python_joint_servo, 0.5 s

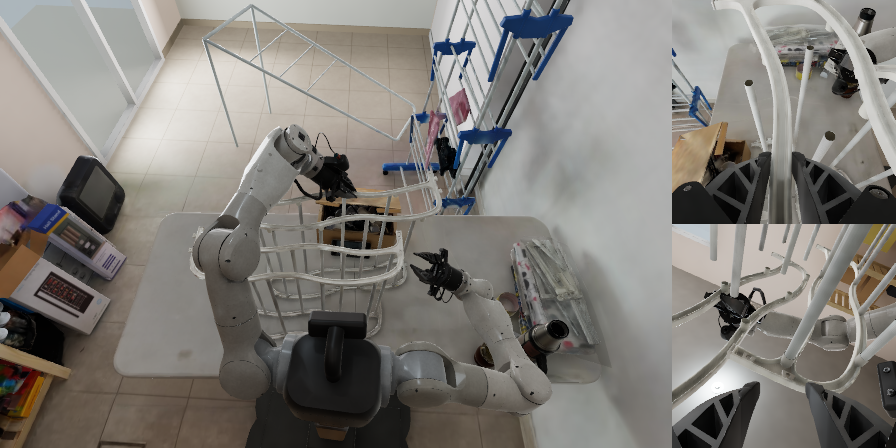R joints 80 18 -96 -100 -80 41 -82, 319 -223 457, 9 83 55, -92 28 -28, 36. L joints 122 81 -116 -61 -114 14 -77, 474 -23 555, 1 -69 -72, -100 -1 -1, 14. Camera -193 -2 1379, 56 2 -83, 6 -100 1
right.servo_j([1.395, 0.311, -1.678, -1.747, -1.400, 0.719, -1.425])
right.gripper.move(0.036)
left.servo_j([2.131, 1.421, -2.029, -1.062, -1.981, 0.244, -1.345])
left.gripper.move(0.014)

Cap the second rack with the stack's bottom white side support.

left.servo_j([2.214, 1.415, -2.072, -0.962, -1.922, 0.265, -1.383])
left.gripper.move(0.000)
